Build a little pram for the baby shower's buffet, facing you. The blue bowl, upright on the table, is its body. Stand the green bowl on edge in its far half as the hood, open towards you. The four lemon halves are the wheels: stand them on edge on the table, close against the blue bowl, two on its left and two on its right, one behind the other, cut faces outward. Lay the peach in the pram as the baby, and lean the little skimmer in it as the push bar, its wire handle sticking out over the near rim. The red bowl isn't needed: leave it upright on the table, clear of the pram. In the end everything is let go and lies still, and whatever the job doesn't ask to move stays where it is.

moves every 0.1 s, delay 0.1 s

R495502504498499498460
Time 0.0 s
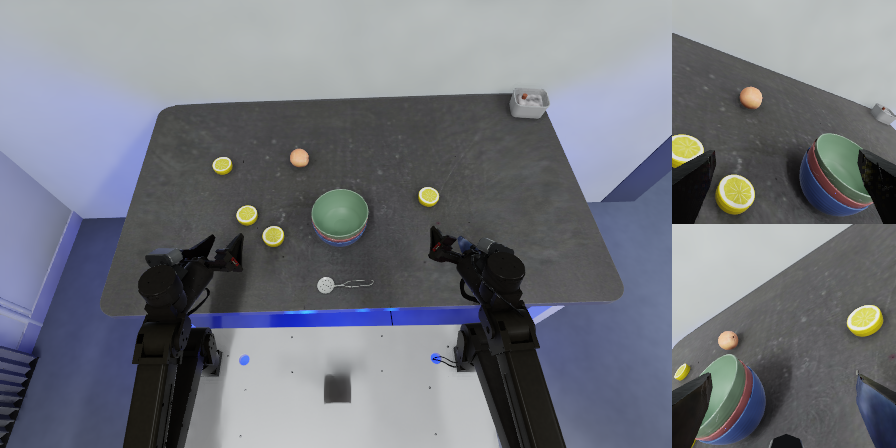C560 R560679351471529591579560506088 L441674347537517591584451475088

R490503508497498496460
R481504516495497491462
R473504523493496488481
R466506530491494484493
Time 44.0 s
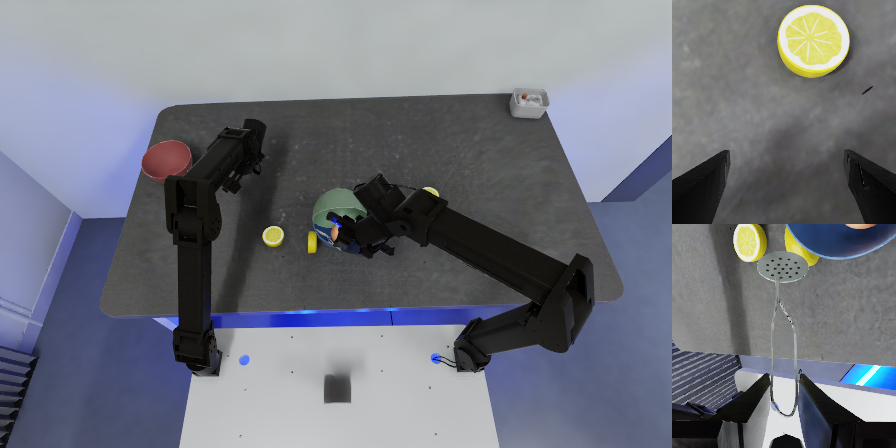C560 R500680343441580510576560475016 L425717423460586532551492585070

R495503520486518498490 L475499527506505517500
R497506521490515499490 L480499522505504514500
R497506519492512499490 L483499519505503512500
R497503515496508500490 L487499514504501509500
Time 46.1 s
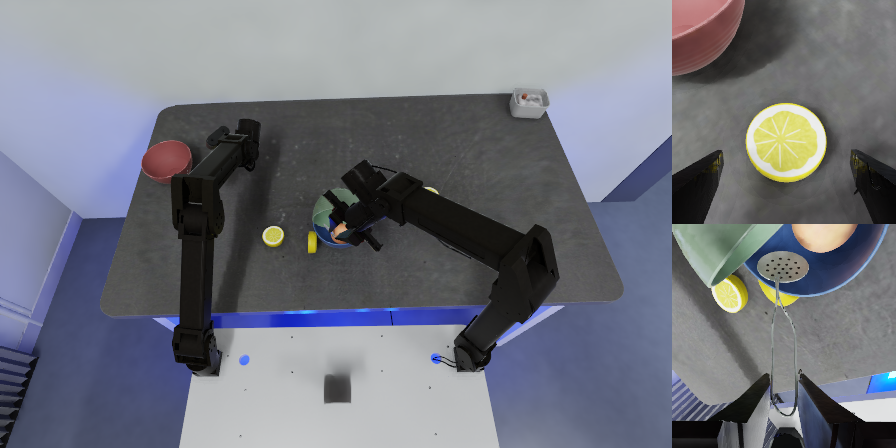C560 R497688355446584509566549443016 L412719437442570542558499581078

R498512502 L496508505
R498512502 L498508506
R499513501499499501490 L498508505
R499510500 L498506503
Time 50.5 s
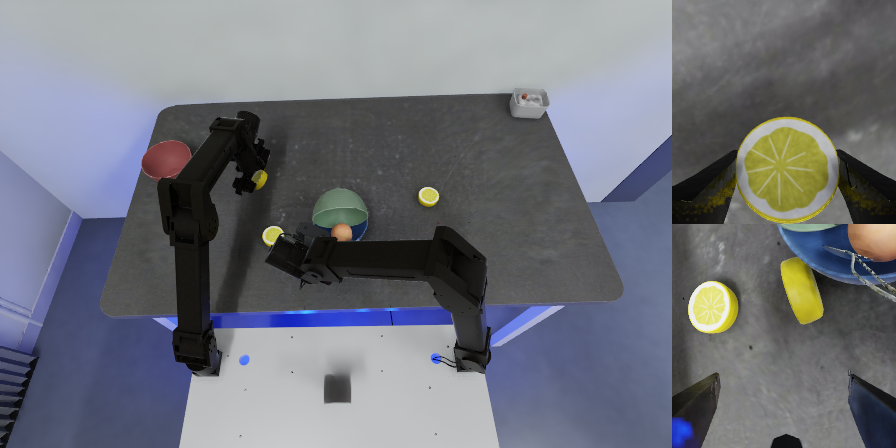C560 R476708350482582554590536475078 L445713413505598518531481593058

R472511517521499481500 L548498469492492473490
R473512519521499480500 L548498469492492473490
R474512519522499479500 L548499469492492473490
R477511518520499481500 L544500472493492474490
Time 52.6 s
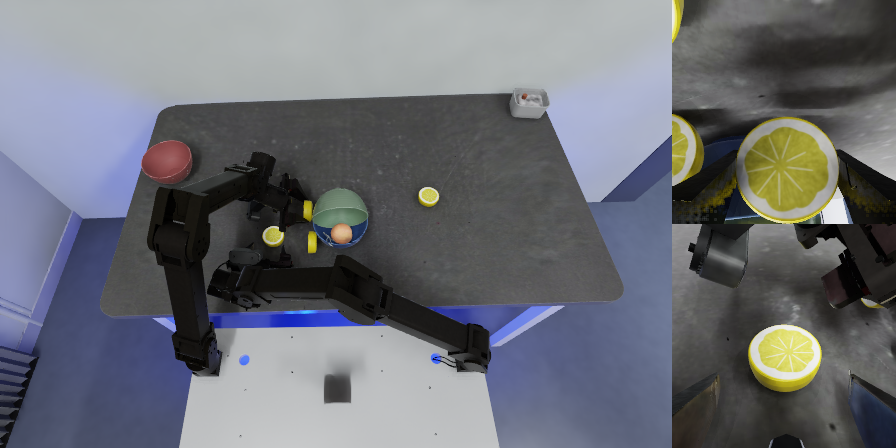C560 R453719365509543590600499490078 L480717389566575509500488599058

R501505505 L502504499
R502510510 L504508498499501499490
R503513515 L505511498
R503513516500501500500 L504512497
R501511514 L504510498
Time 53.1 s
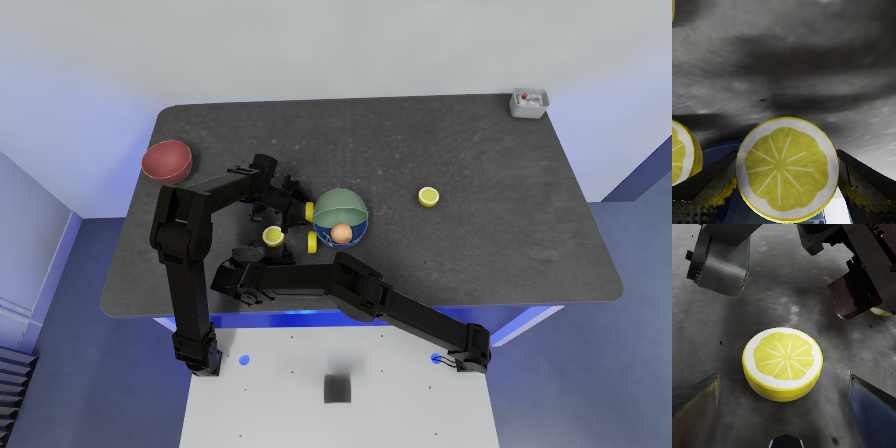C560 R454722369510542590599499490078 L482719389567574508501489599058

R499508507 L503507499499501500490
R498505506 L501506500
R498504506 L500506499
R499505507 L501506499
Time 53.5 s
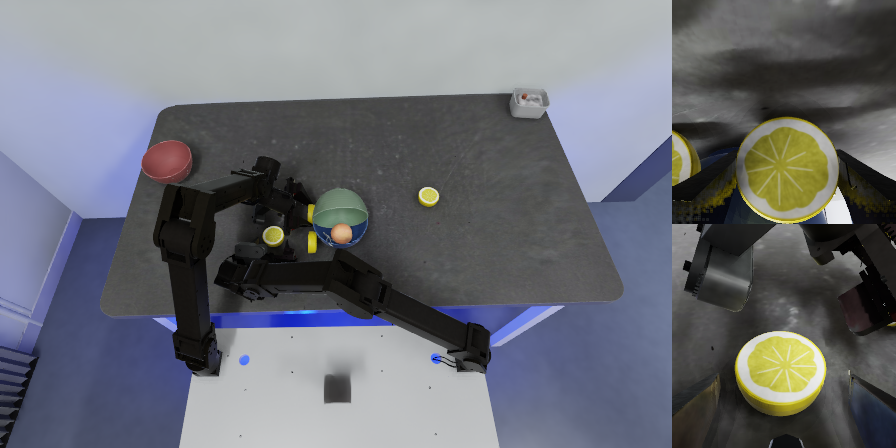C560 R455724372510542590599499489078 L483721389567574507502489599058

R500506507 L501506499
R499507507 L501505499
R499508506 L500505499
R499506504 L500505499
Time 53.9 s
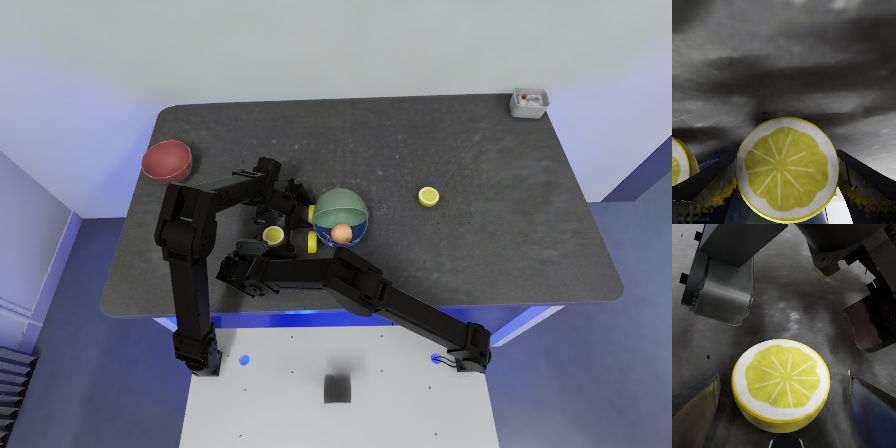C560 R455725375511542590599499489078 L483722389567574507502489599058

R498504501 L500504499
R498503500 L500504499
R498503499 L500504498
R498503499 L499504498
R498503499 L499504498
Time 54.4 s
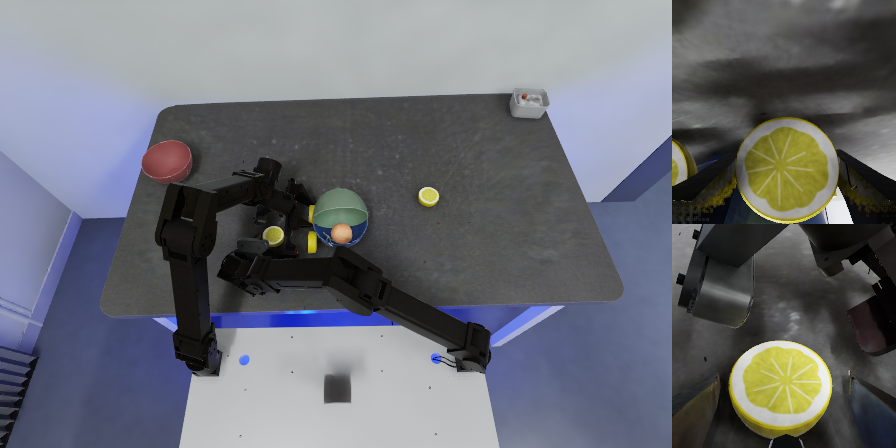C560 R455726375511542590599499489078 L483722389567574507502489599058

R499502500 L499504499
L499504499
L499503499
L499503499
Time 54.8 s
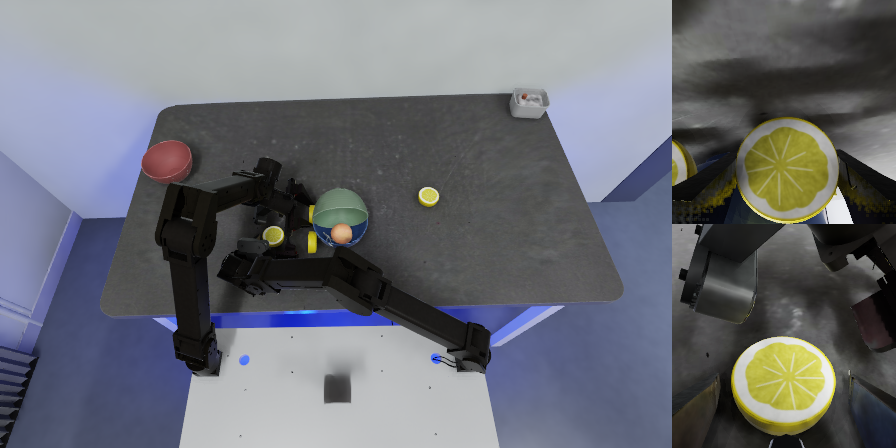C560 R455727375510543590599500489078 L483722389568573507502489599058

L499503498
L499503498
L499502499
L499502499
L499502499
L500502499
L500502499
L499502500
L499502499
L500502499
L499502499
L499502499
R500500500500500500471 L499502499500500501514
R500500500500500500471 L500502499500500501512
R500500500500500500483 L499501500500500500508
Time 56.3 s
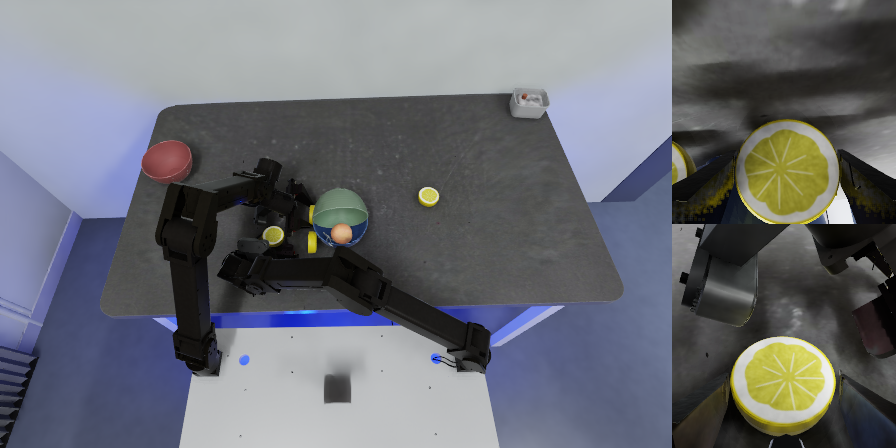C560 R455727375510543590599500490062 L483724388567574506502490599065

R500500500500500499491 L501492504
R500500500500500499492 L501491505502500497500
R500500499500500500492 L502493504
R500495500 L494487502
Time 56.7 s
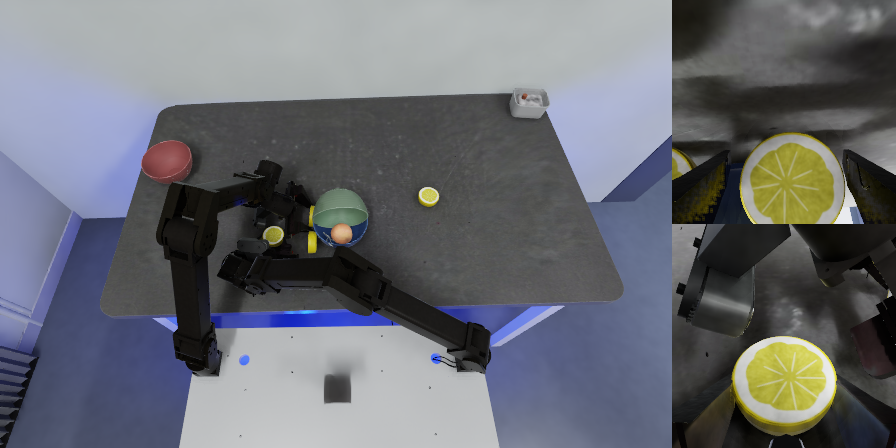C560 R455727375510543590599499490057 L483724388566575506502491600069

R500490500 L486482500
R504483487501502502490 L479473498
R509476475503503504490 L476468497
R519471458502507510490 L473460495
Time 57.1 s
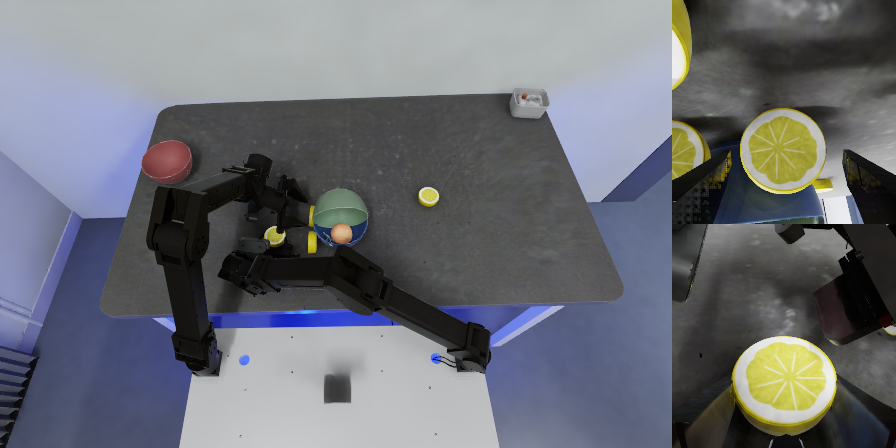C560 R457725373511544589599499488057 L477716389567574507501489599069

R526470447500510515490 L472454494
R538474448496514519490 L475459493
R545480452492515522490 L479467493
R549488462488516523490 L487480493
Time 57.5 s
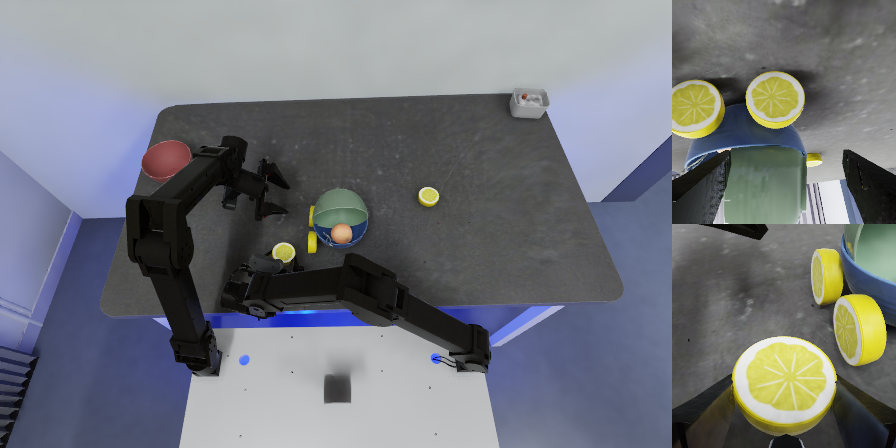C560 R467715354513548587596516477057 L467699388567574508501488599069

R549492469487516524490 L491487495
R549495473486515524490 L497494496
R547496475486515524490 L499498497
R545497481485514524490
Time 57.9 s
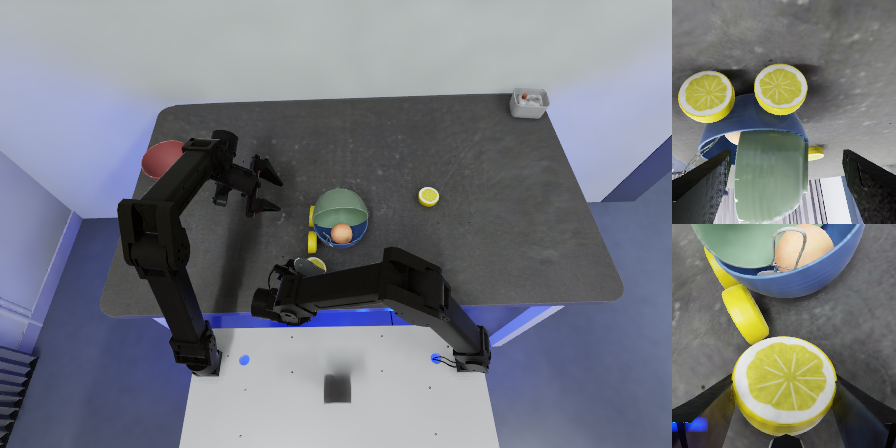C560 R487713343512566574583535455057 L464695387567574507502489599069

R544498486485514523490
R542498494484514522490
R540498499484514522490
R538499507483514521490
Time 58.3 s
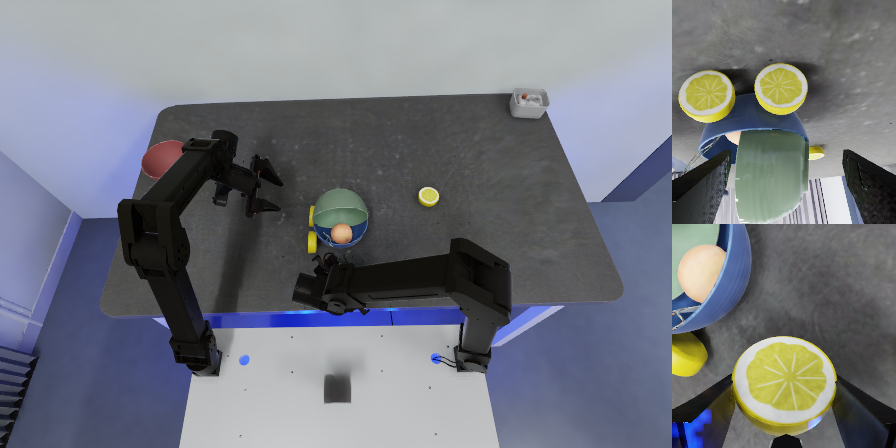C560 R505712339504582557561543434057 L464695387567574507502489599069

R535499511483513520490
R532499517483512520490
R531500520483511520490
R526501524483511519490
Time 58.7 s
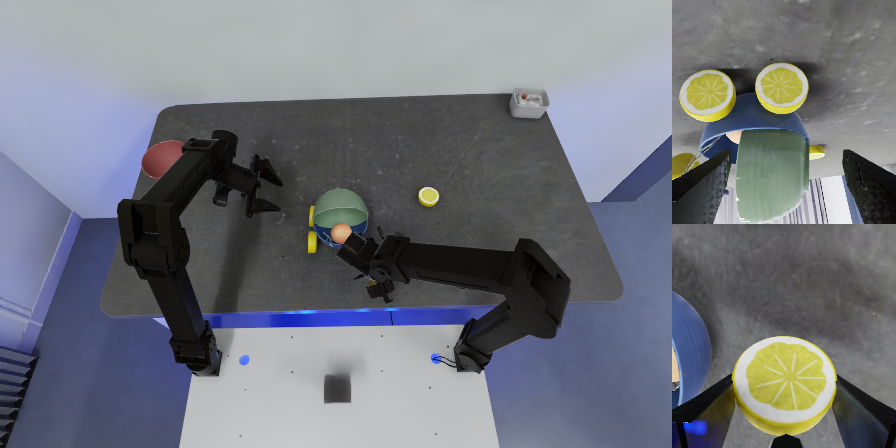C560 R520713345492593537534537414057 L464695387567574507502489599069

R521501526482511519490
R510502528484510518490
R503504528485509516490
R495506525488507513490
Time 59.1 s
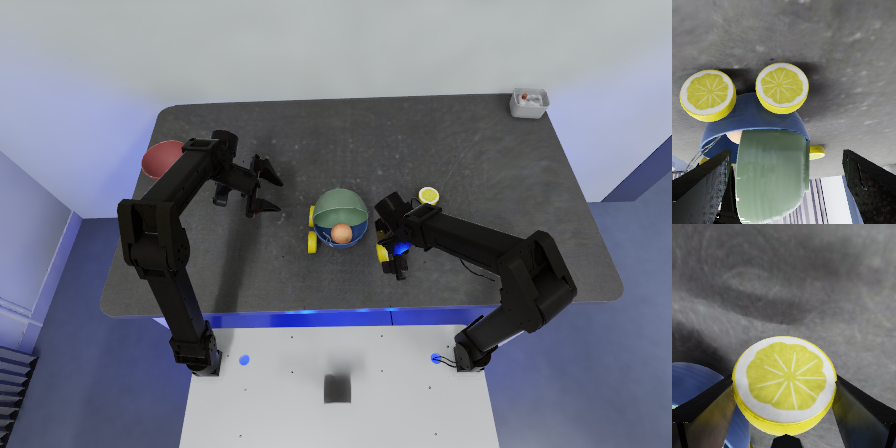C560 R528715357476595518511521403057 L464695387567574507502489599069

R491506522491505511490
R491503515494503508490
R493501510497502505490
R495499504498501503490
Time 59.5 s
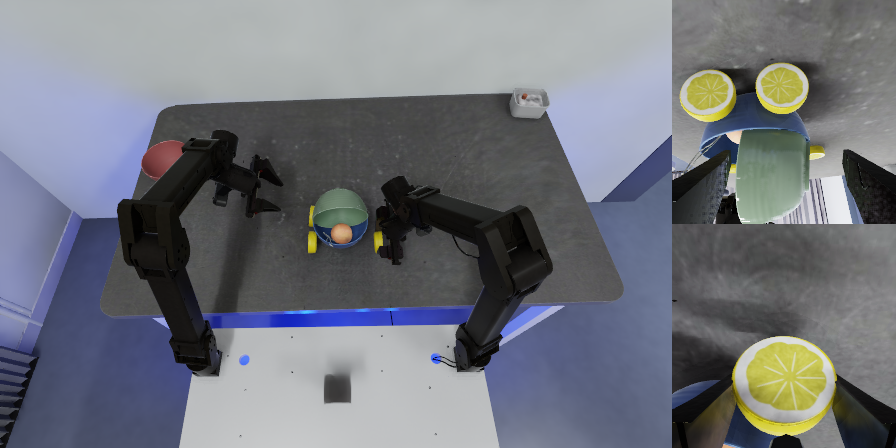C560 R526718365466594510503511401057 L464695387567574507502489599069

R497498501
R499497500
R499497500
R499497499
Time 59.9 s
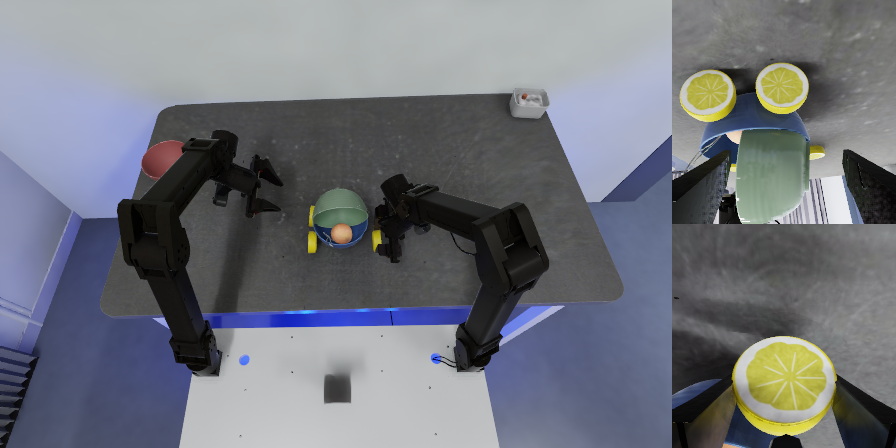C560 R525718366465593509503510401057 L464695387567574507502489599069

R499498499
hold
hold
hold
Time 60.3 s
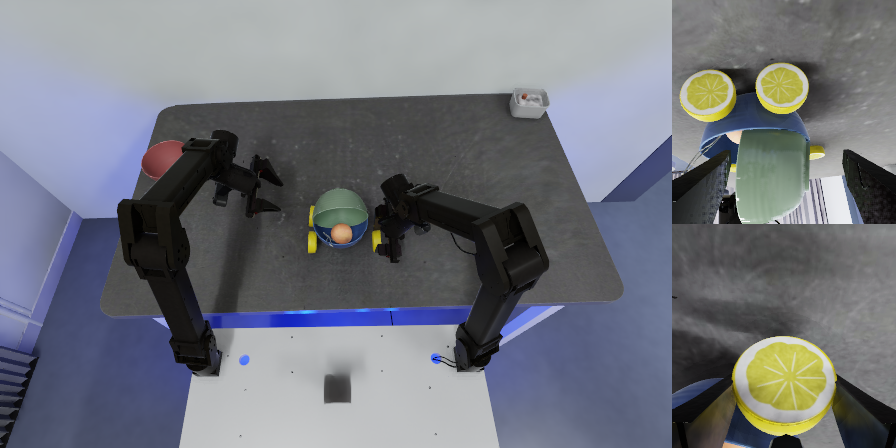C560 R525718365465593508502510400057 L464695387567574507502489599069

R494500501501501500490
R490502502502501501490
R489504504
R493504503
R497507501
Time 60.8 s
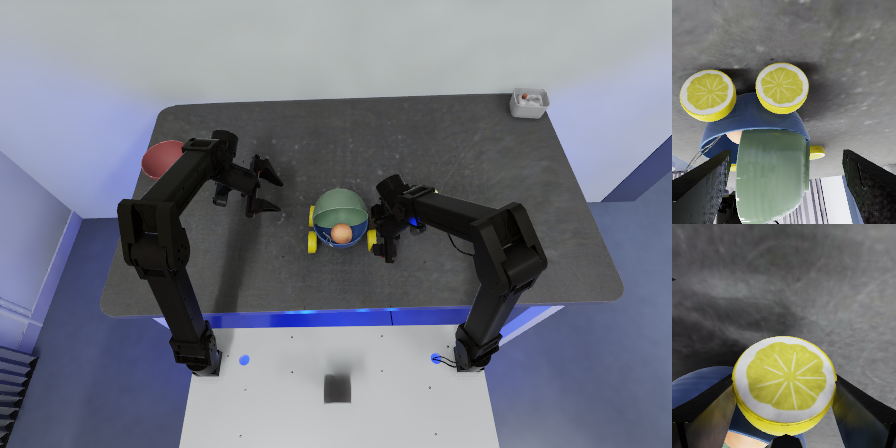C560 R522718366463592510501511401057 L464695387567574507502489599069

R497507502
R496509501
R496510501
R496509500
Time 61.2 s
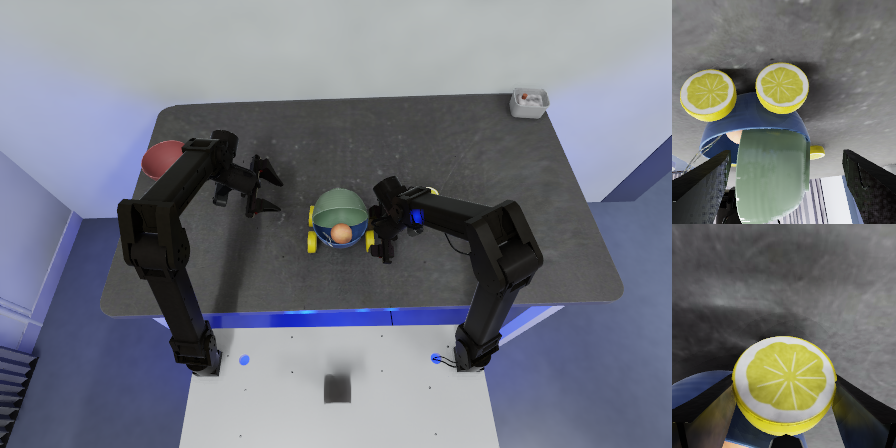C560 R520720366463592510501511401057 L464695387567574507502489599069

R498506500
R499504500
R500504500
R500504500
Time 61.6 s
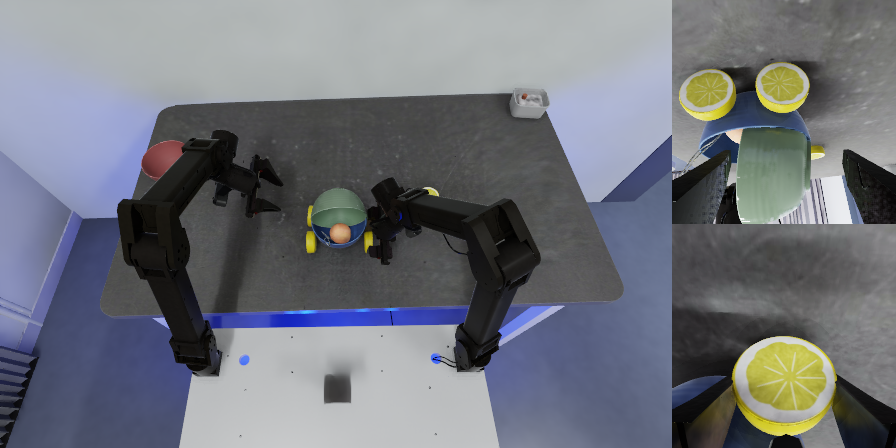C560 R520721366463592510501511401057 L464695387567574507502489599069

R500503500
R500503500
R500503499
R500502499
hold
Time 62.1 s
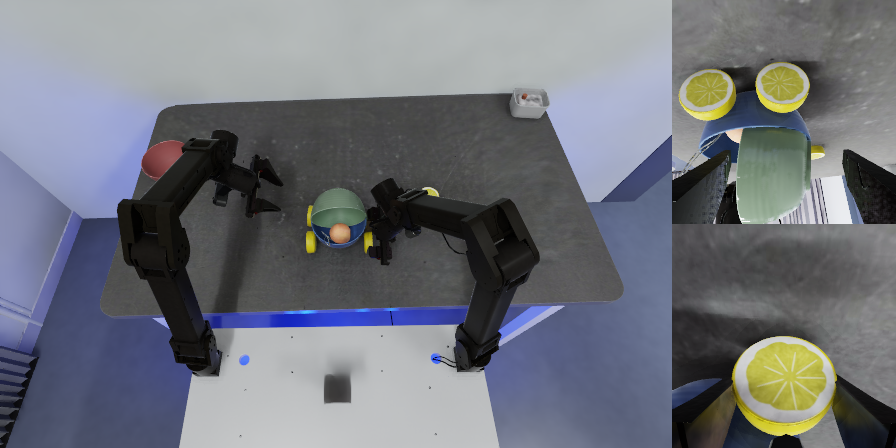C560 R520721366463593510501511401057 L464695387567574507502489599069

hold
hold
R500500500500500500514
R500499500500500500513
R504490499500500500508
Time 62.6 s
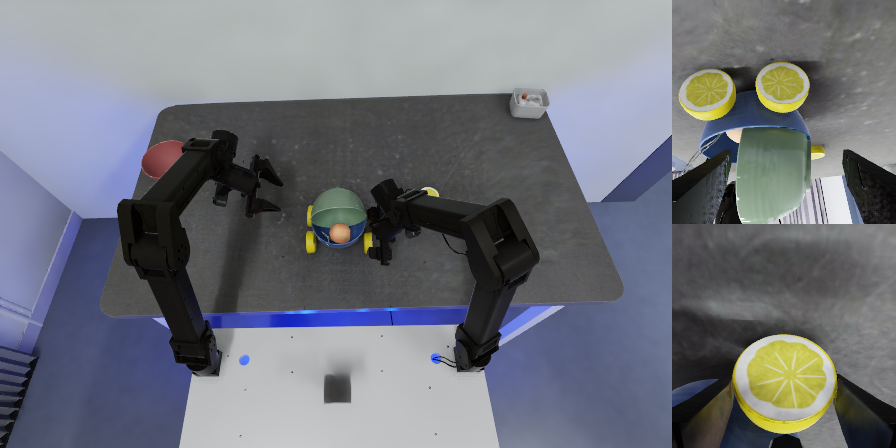C560 R520722366464593510501511401064 L464695387567574507502489599069

R507481498
R513474498501500498500
R516473497500499496500
R523478500499499490500
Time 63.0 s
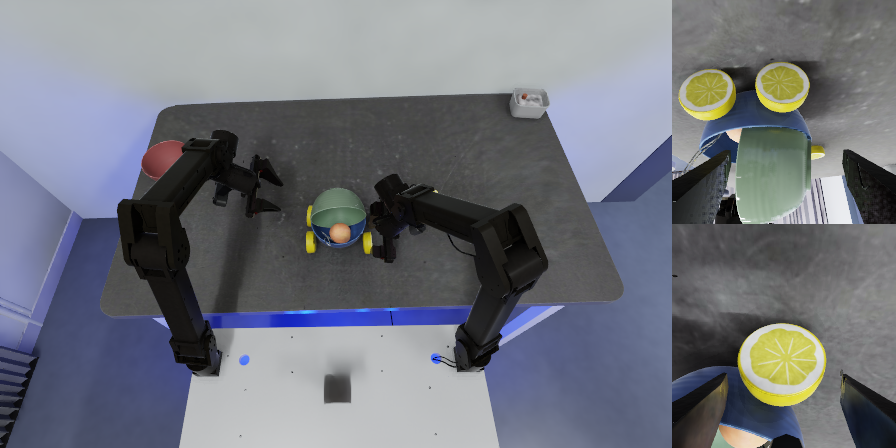C560 R522715366464593510501511401068 L464695387567574507502489599069

R529482503499498486500
R534489512499498480500
R535494519500497476500
R535503526499497472500
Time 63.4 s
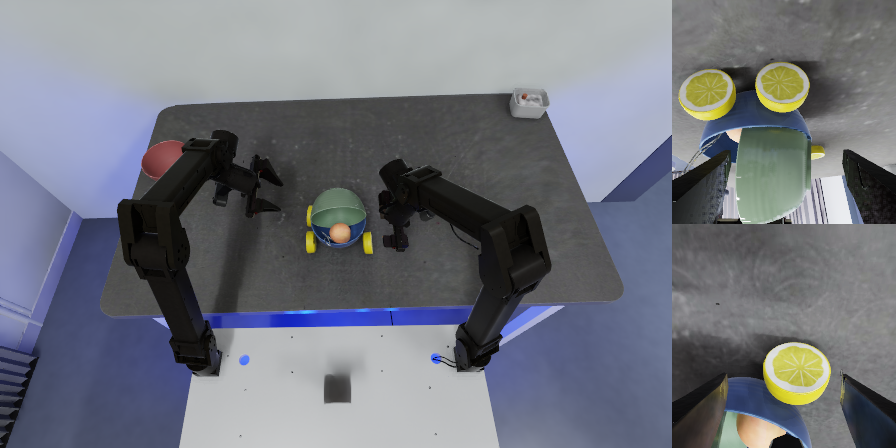C560 R531709370481598510505512401068 L464695387567574507502489599069

R534505530499497471500
R534506532500498470500
R534505533500498470500
R533505534500498469500
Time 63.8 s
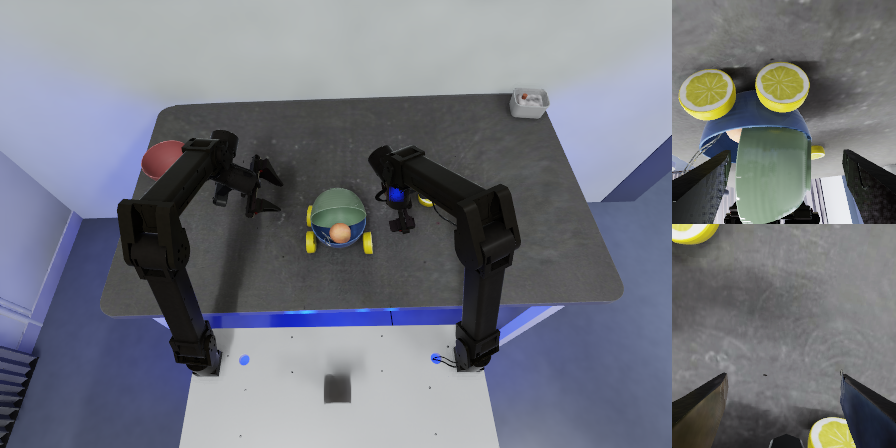C560 R541711383516598512513510401068 L464695387567574507502489599069

R533505534500498469500
R532505531499498470500
R531504529499498472500
R529503523499498476500
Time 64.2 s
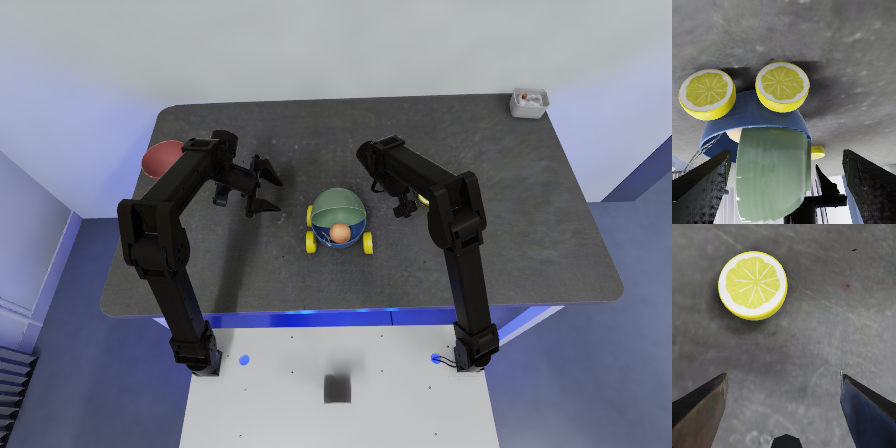C560 R550714397549586514518506402068 L464695387567574507502489599069

R526502519499499479500
R519501513499499485500
R515502507498499489500
R510500503499500494500
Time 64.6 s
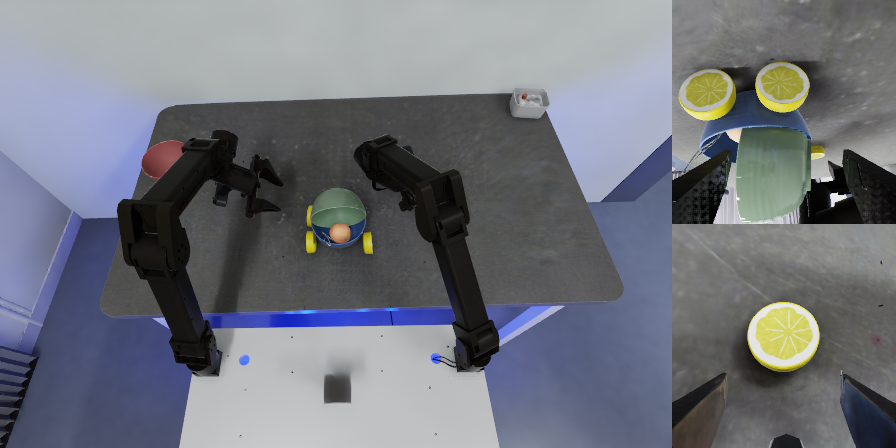C560 R557717404566574516521502402068 L464695387567574507502489599069

R507499501499500496500
R505498499499500497500
R505498499499500497500
R505499499
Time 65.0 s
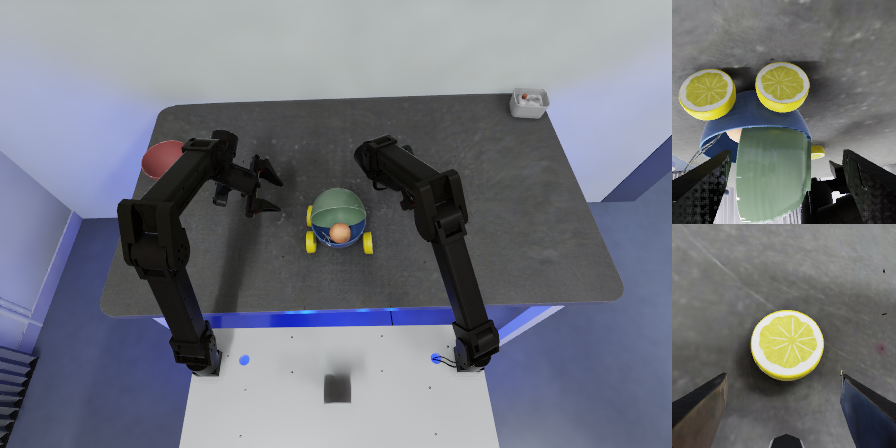C560 R558717405567572516521502402068 L464695387567574507502489599069

R504499499
R503499499
R502499499
hold
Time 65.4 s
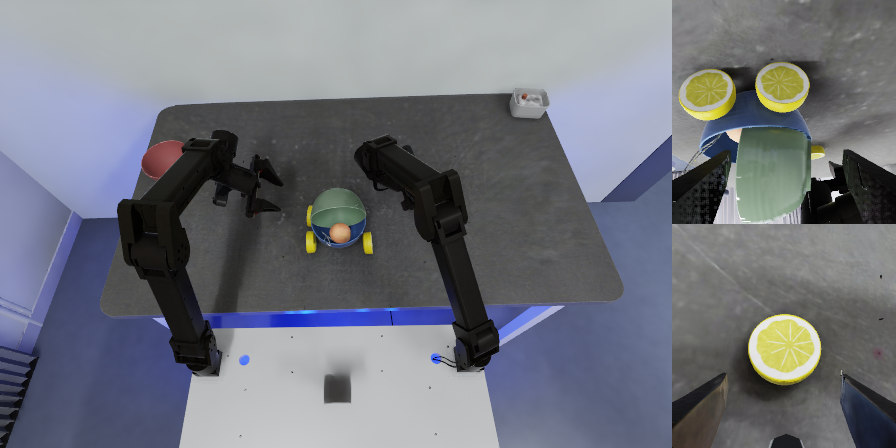C560 R559716405569571516521501402068 L464695387567574507502489599069

hold
hold
hold
R505506501499500500510
R509511502499500500510
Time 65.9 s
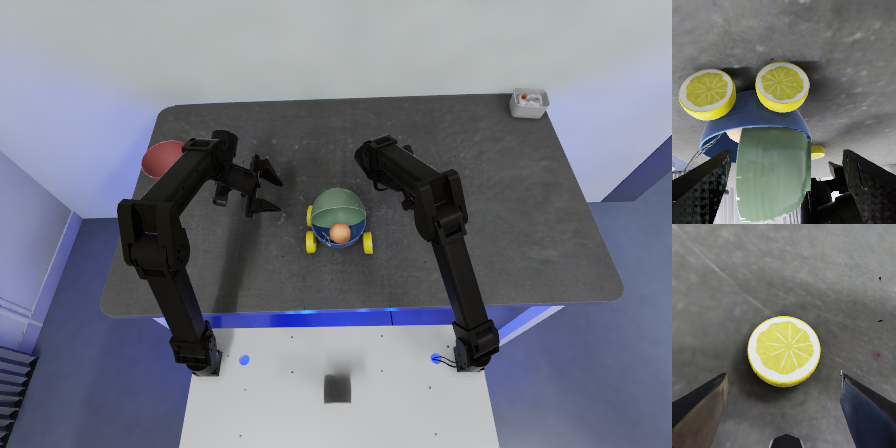C560 R559716405569571515521500402070 L464695387567574507502489599069

R513516503500500500506
R512516503
R510513504
R506507504
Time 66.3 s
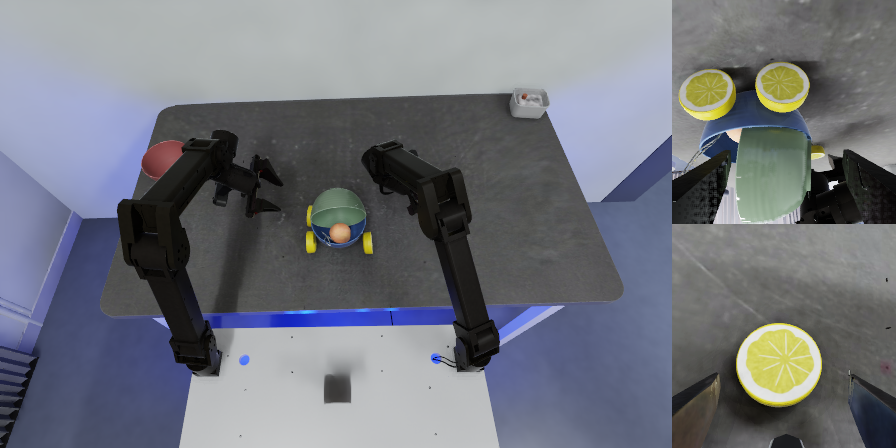C560 R564722405569571514521499402078 L464695387567574507502489599069

R505505503
R504505503
R504505503
R504505503
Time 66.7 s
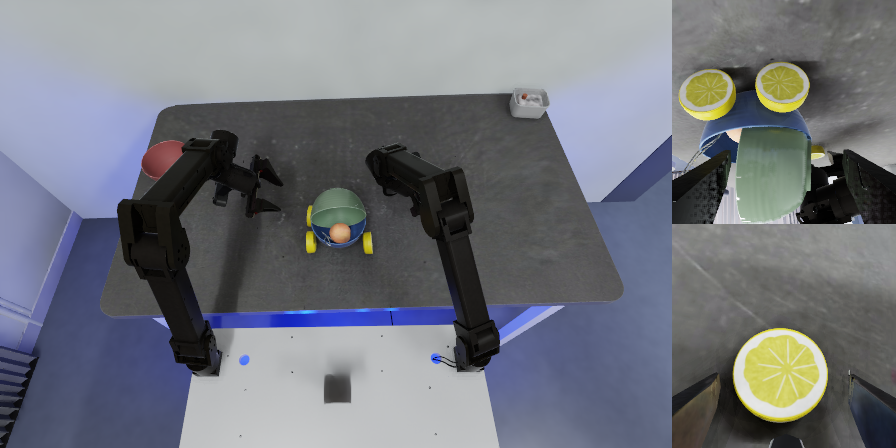C560 R566725406569571514521499402078 L464695387567574507502489599069

R504506502
R505506502
R503504502
R501501502
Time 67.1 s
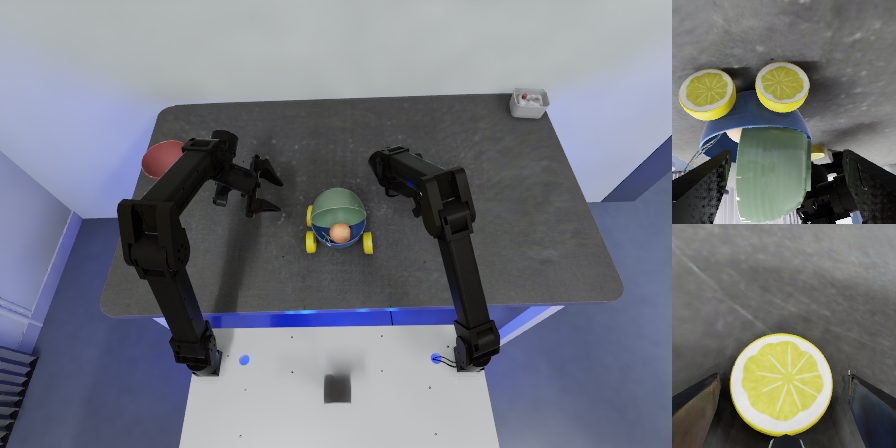C560 R568726406569571515521500402078 L464695387567574507502489599069

hold
hold
hold
R499500501500500501471
R499500501500500501471
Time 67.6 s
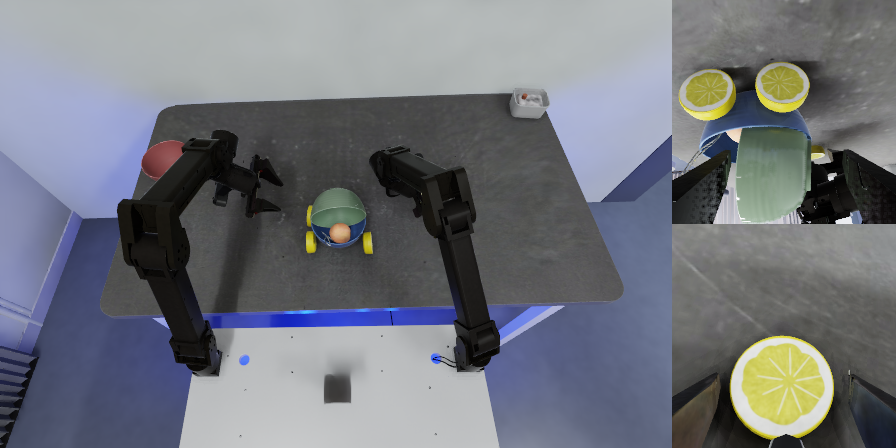C560 R568727406569571515521500402072 L464695387567574507502489599069

R499501500500500501483
R500501499500500501491
R500501500500501501491
R500501499500501501491
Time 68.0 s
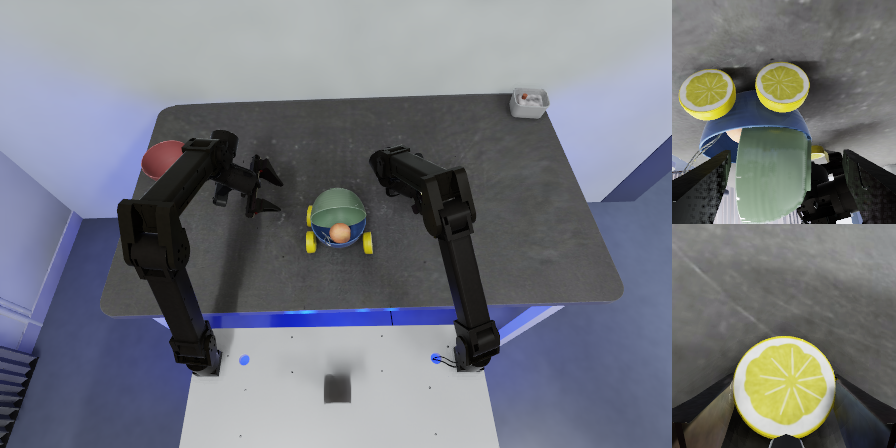C560 R568726407569571515521500402058 L464695387567574507502489599069

R499492499
R498482499499500502490
R492475496499501509490
R486471494500502516490
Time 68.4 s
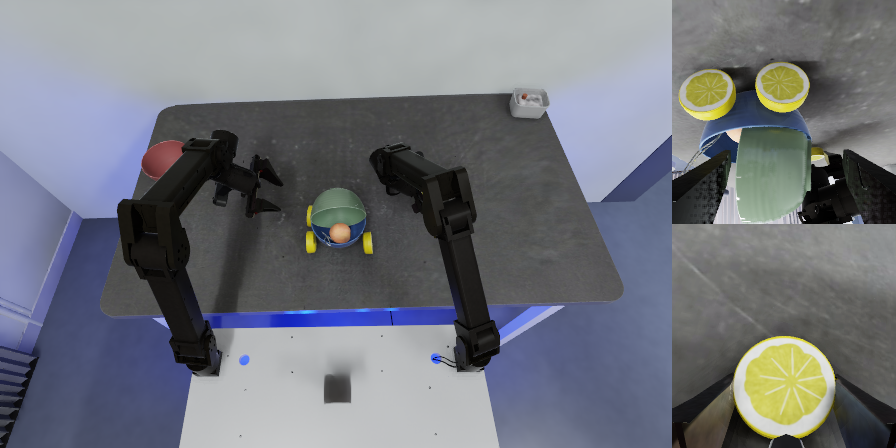C560 R567724406567573513521499402058 L464695387567574507502489599069

R479477492499503523490
R474484490498503526490
R472491488497502528490
R471493488498502528490
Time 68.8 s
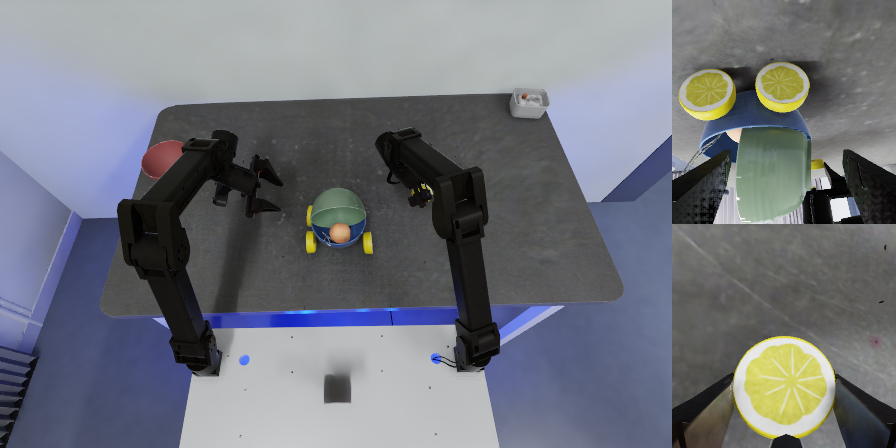C560 R560717403544589509516502401058 L464695387567574507502489599069

R471494489498502528490
R470495490499503529490
R469495490499503529490
R469494491499503529490
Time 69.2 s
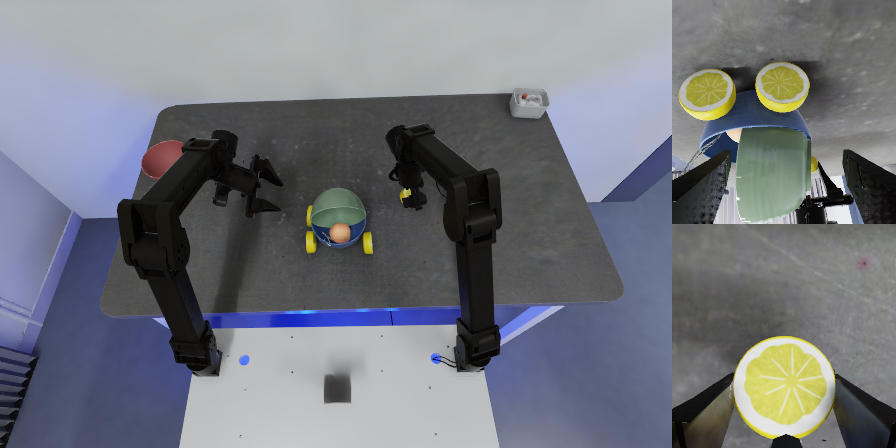C560 R550716398510599504511502401058 L464695387567574507502489599069

R469493491499503528490
R469493491500503528490
R468494491500503529490
R467494492500503529490
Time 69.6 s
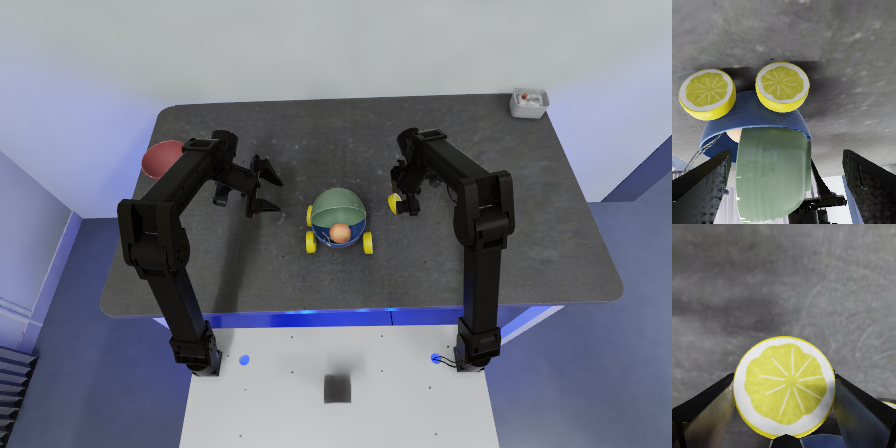C560 R539715393476597500507502400058 L464695387567574507502489599069

R468496493500503527490
R469497494500503526490
R472499496500503522490
R476501497501503518490
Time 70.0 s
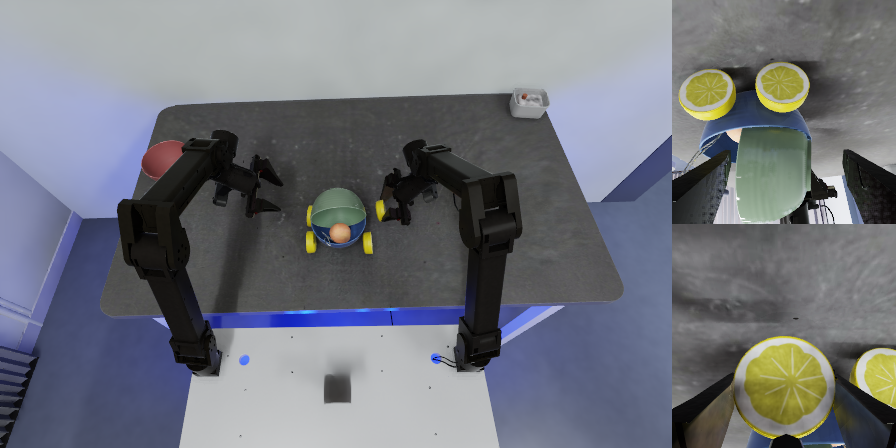C560 R529717388446584498503499400058 L464695387567574507502489599069

R482500499501502512490
R485498500502501509490
R490496501502500506490
R494496501501500503490
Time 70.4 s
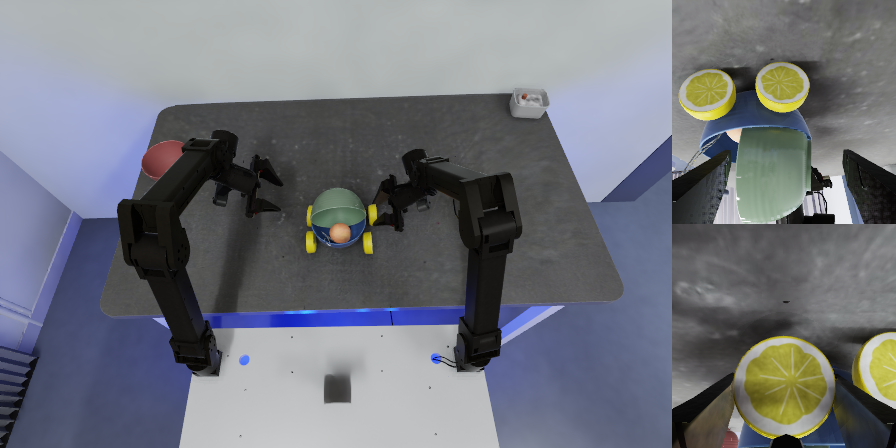C560 R524719386436577499500499400058 L464695387567574507502489599069

R496495501
R497495501
R497495501
R497495501
R497495501
R498496501
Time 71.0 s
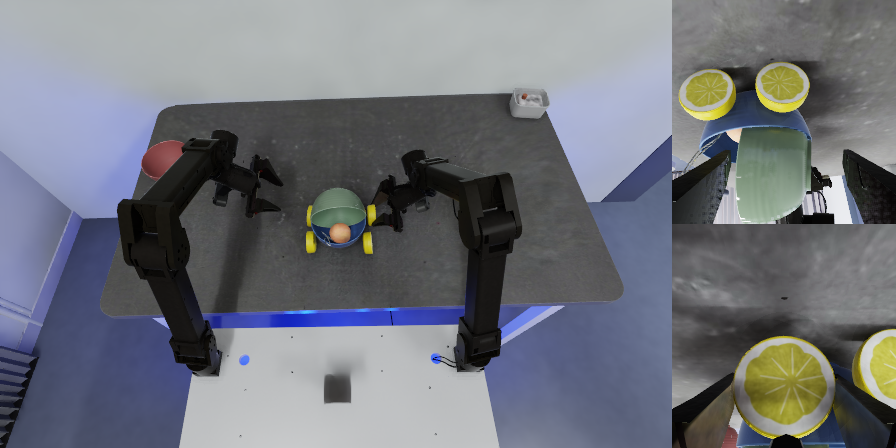C560 R523719386435576499500499400058 L464695387567574507502489599069

R499498501
hold
hold
R496501501500501501490
R493504501
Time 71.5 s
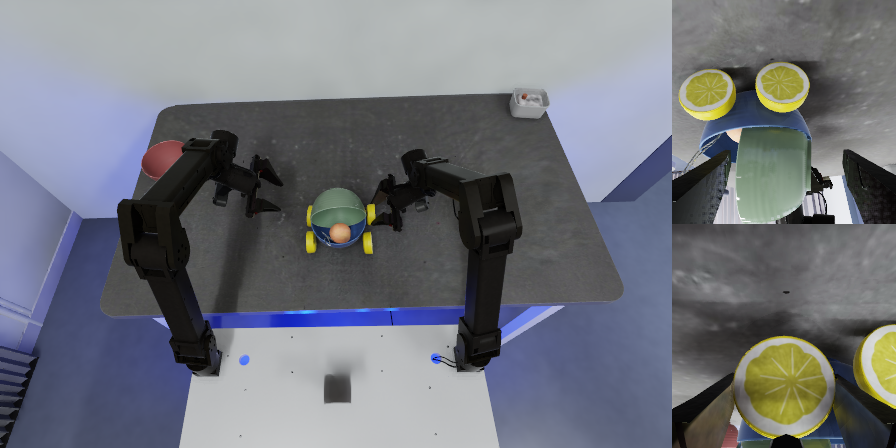C560 R523718387434575499500499400058 L464695387567574507502489599069

R492505501500502501490
R495506500
R496508499
R496510499
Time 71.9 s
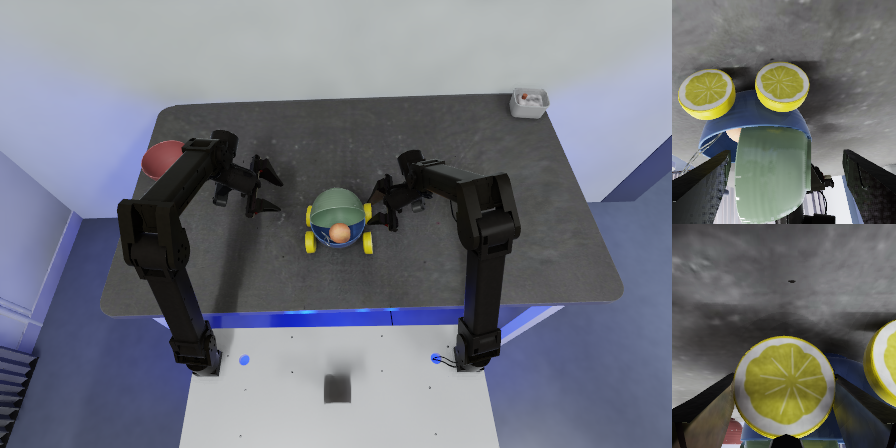C560 R520718387433574502498501400058 L464695387567574507502489599069

R496512499
R497512498
R498509498
R500507498
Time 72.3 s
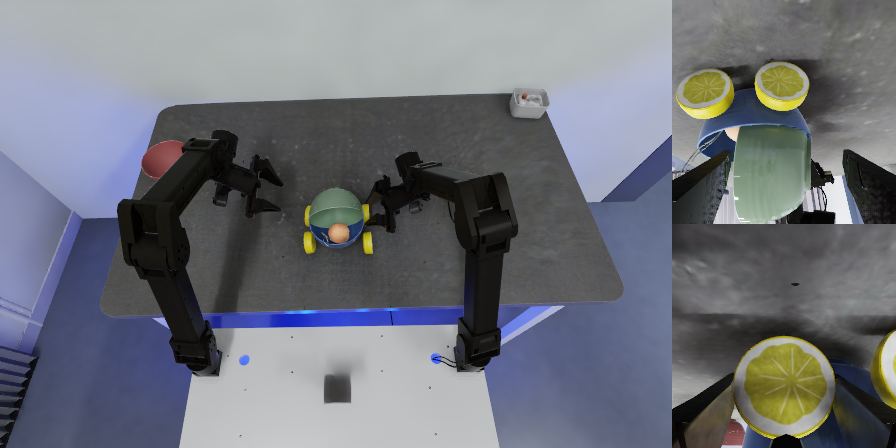C560 R519720388433574502498501400058 L464695387567574507502489599069

R501506498
R501506498
R501506498
R501506498
R501505499
